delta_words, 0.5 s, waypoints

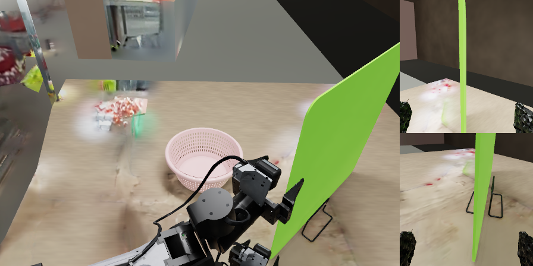R 200 744 404, 57 9 82, 82 -3 -57, 84. L 181 425 401, 71 -22 66, 68 0 -73, 84. Camera 906, 3 64 77, 100 -4 0

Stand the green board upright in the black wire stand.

done
